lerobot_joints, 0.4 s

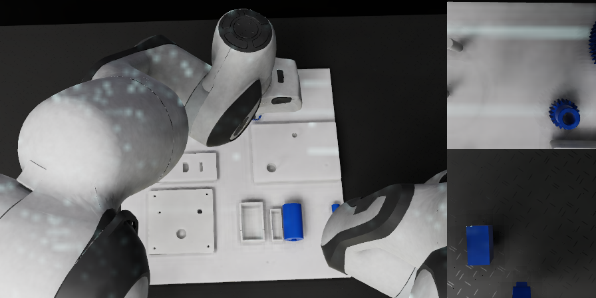R joints 8 12 -14 -167 26 179 11, 304 -332 41, -1 -4 -100, 4 -100 4, 8. L joints -25 36 -6 -110 8 146 9, 534 -70 64, 1 1 -100, 0 -100 -1, 40. Camera 147 -23 1006, 32 -2 -95, -6 -100 0
{"right_j1.pos": 8.2, "right_j2.pos": 12.1, "right_j3.pos": -14.3, "right_j4.pos": -167.3, "right_j5.pos": 26.3, "right_j6.pos": 178.6, "right_j7.pos": 10.9, "right_grip.pos": 10, "left_j1.pos": -24.7, "left_j2.pos": 36.2, "left_j3.pos": -6.2, "left_j4.pos": -110.5, "left_j5.pos": 7.8, "left_j6.pos": 146.3, "left_j7.pos": 8.9, "left_grip.pos": 51}

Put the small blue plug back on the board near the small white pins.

{"right_j1.pos": 27.2, "right_j2.pos": 4.7, "right_j3.pos": -26.1, "right_j4.pos": -166.5, "right_j5.pos": 12.8, "right_j6.pos": 170.3, "right_j7.pos": 32.1, "right_grip.pos": 2, "left_j1.pos": -19.8, "left_j2.pos": 25.9, "left_j3.pos": -6.9, "left_j4.pos": -127.7, "left_j5.pos": 6.8, "left_j6.pos": 153.2, "left_j7.pos": 13.0, "left_grip.pos": 50}
